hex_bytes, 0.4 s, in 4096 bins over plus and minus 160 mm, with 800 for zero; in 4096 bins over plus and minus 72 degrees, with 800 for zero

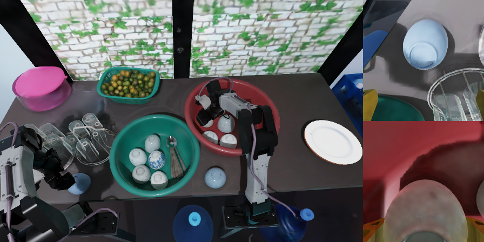R 117 825 586, -20 94 26, 79 0 61, 67. L -448 718 262, 6 100 6, -70 0 71, 93. Camera 865, -1 82 57, 100 1 0

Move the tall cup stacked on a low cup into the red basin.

80F8077E780080A8002627F07FC76B7777D980D218
